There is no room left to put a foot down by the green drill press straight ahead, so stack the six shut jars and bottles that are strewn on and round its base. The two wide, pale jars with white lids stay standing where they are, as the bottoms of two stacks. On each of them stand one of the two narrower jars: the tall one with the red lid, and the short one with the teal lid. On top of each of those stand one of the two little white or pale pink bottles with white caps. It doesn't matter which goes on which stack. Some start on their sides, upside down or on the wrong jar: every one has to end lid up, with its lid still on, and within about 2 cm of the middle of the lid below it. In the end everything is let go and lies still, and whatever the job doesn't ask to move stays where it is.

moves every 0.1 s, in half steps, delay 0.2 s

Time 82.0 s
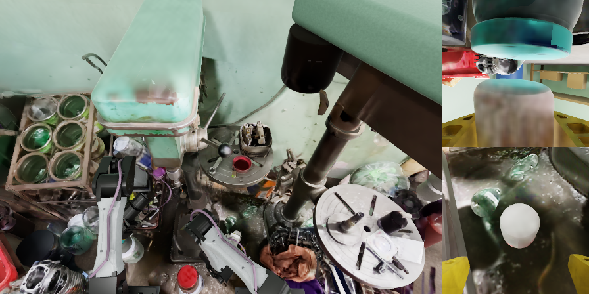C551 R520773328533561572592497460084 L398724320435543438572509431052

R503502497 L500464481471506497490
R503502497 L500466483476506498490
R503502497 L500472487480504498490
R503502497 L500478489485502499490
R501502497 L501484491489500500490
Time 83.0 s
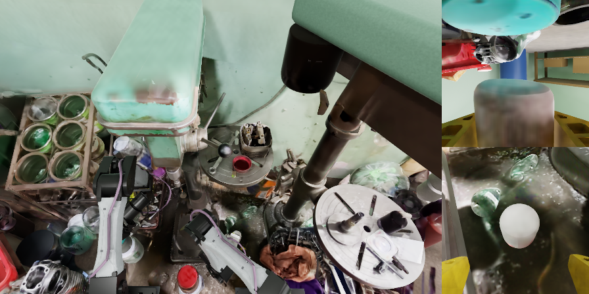C551 R520773327533561572592496461084 L398720317433536435569499428052

R500506506497498503500 L498508505
R499510515496496506500 L494512508
R506524530496496506500 L493528511
R513536544496496506500 L493540509
R515544554498496505500 L493544505
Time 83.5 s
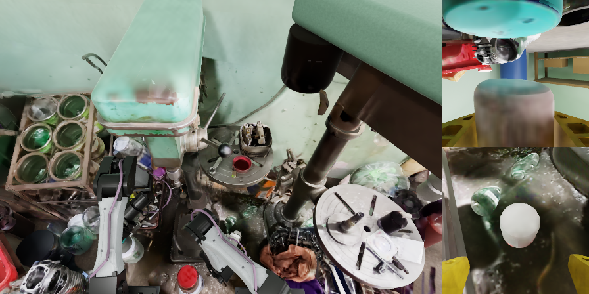C551 R520774328533562571592496461084 L398721318433536435569500428052

R510542558499494504500 L496542501
R499534553501494504500 L497532503
R497528547501494504500 L496524508508498499490
R494518536503494503500 L496518508508498499490
R495512529504496505500 L496514508508498499490
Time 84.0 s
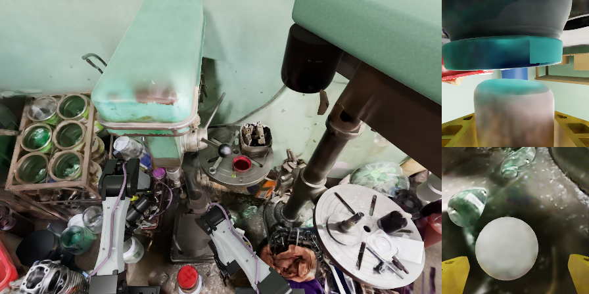C551 R526782335535564569591494460084 L397726318432534434569497428052

R494506519504496505500 L498514505506498500507
R493502517504496505500 L498514505506498500500
R491500516504498505500 L498514505506498500500
R491498516505498507500 L497512503506498500500
R491498516505498507500 L499508503
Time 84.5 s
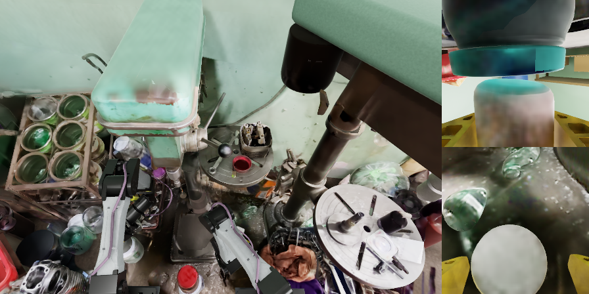C551 R527784337534564569592493461084 L397727319432535435569498427052

R491498516505498507500 L498504501
R492498513504500505500
R493498511503500503460 L499500498500498500527
R496500506503500501460 L499500498500498500527
R499500503501500502460 L499500498500498500516
